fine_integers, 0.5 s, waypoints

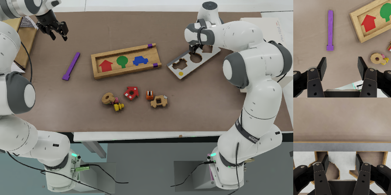R 599 -316 18, -1 0 -100, 60 -80 -1, 56. L 507 395 260, -12 -14 -98, -23 -96 17, 60. Camera -241 -13 1200, 42 0 -91, -1 -100 0
59865,-31565,1779,-29789,-9924,198,5643,50666,39496,25994,29572,-3588,-1575,6047

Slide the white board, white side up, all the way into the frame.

59106,-29474,6223,-28062,-14188,126,1634,48980,36413,19650,27019,-8976,1064,5973
